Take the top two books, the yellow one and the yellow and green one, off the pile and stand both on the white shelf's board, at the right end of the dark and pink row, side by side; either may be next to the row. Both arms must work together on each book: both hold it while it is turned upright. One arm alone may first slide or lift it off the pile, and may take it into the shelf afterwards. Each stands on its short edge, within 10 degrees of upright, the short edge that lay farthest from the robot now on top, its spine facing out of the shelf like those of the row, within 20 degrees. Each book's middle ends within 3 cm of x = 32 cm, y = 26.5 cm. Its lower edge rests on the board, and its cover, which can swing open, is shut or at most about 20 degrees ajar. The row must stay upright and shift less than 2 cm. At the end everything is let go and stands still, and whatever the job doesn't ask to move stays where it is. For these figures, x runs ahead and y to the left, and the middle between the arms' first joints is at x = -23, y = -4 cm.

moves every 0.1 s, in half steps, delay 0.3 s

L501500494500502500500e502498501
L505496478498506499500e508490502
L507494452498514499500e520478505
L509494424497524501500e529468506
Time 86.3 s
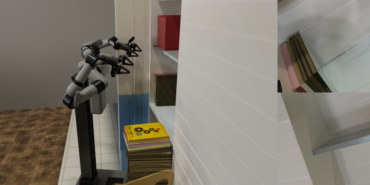C520 R491594627593536490522468592089e397640604 L504594751591537482471526408089e387593791

L507498403498530504500e538456506
L504494390499534502500e544446502
L498500380500536504500e547440495
L489514371500536509500e552432486
L482524368501538512500e551428474
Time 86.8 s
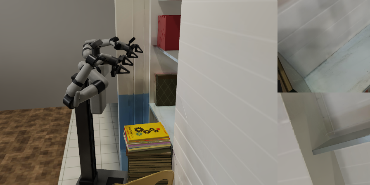C520 R491594627593536490522468592089e397640604 L506593734586538465455525415089e393585791

L480518376505536507500e545422460
L477518381506532505500e543420450
L473538390508528511500e541424440
L475544404508524511500e536428433
L479546418508520511500e529436425
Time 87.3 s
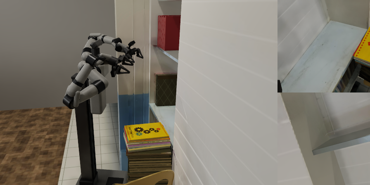C520 R491594627593536490522468592089e397640604 L501598701566545440427520434089e405568786

L483548431509516509500e523442420
L489546443508514506500e517452417
L492546453509510505500e514460420
L498540465508506502500e509468424
L502532474507504499500e505478433
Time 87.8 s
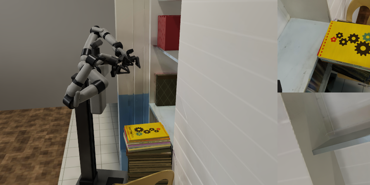C520 R491594627593536490522468592089e397640604 L494611679548555432414515452089e414552769

L506526483507502499500e501484445
L508516488e501490458
L507506495e499494475
L507498499e498498490
L507492499
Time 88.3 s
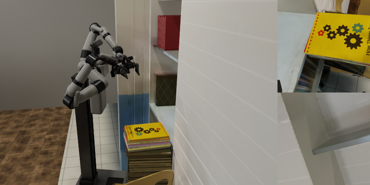C520 R491594627593536490522468592089e397640604 L492621671542561433411515458089e416545753

L509492500
L509492500
L509490500
L508490502
L506492501
L506492501
L508492502
L508492502
L506492501
L506492501
L506492501
L506492501
L506492501
L506492501
L506494501
L504496500
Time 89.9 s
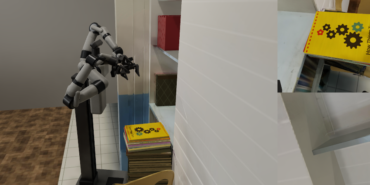C520 R491594627593536490522468592089e397640604 L493622671542561433411515458089e416545750

hold
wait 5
L500502500502502501500e503500499
L498512499505502503500e510498498
L492528498510506507500e521496497
L486544497514508512500e536496496
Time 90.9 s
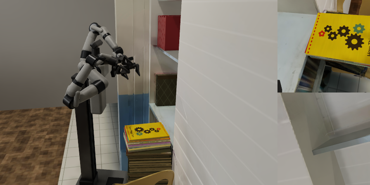C520 R491594627593536490522468592089e397640604 L493621671543561433411516457089e416545750

L483554498518510514500e547496495
L477562497520514513500e559496494
L474570498523516516500e569500492
L470576498525518517500e581504492
L466578496523520516500e589510493
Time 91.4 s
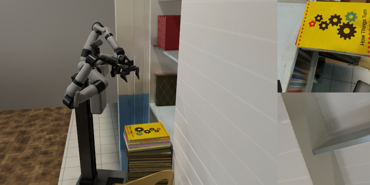C520 R491594627593536490522468592089e397640604 L491629670534569436408513464089e423544749

L462580496523522516500e596518492
L461576494523526516500e600526493
L461572489521528515500e603536492
L460568486520528514500e606548493
L460564482514530512500e606558495
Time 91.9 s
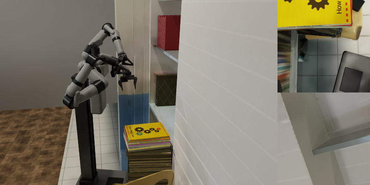C520 R491594627593536490522468592089e397640604 L483647669514584447402505483089e444547748

L463558477511530510500e603570496
L468554470508528506500e599582494
L473546460500526504500e592592495
L476540454496524503500e583602495
L485532450494520499500e574610495
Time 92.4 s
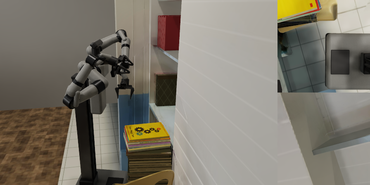C520 R491594627593536490522468592089e397640604 L474662664493591458400497509089e469560746

L491524442490516497500e563616491
L499522441487510498500e552622490
L508516437486504497500e539626489
L516512438486498497500e527626487
L522508439486494497500e516624486
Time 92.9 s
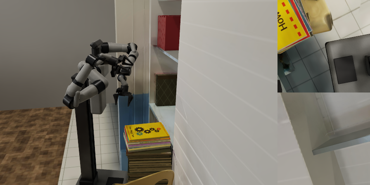C520 R491594627593536490522468592089e397640604 L472669651487588455404499527089e488586745

L529508447486488497500e504620484
L535508453487484498500e495616484
L540510462490480497500e487610482
L543512468491478500500e478602482
L542516479495476502500e473594482
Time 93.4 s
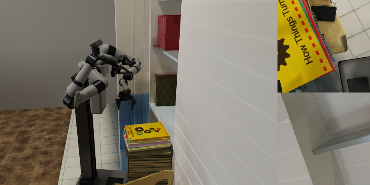C520 R491594627593536490522468592089e397640604 L478672636493582444403506522089e493616742

L543520486496476503500e471584483
L538522492498478504500e468574484
L536524500500478504500e468564484
L531524505502480505500e470554485
L526522506503482504500e473544486
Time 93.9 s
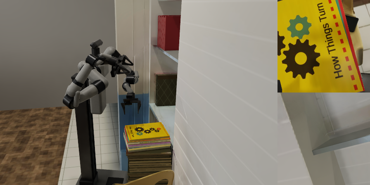C520 R491594627593536490522468592089e397640604 L490675630505579439400507502089e487640738

L520518505503484504500e477534488
L515514505503488504500e482524491
L513508505502492501500e489514495
L510502503e496506498
L505500503
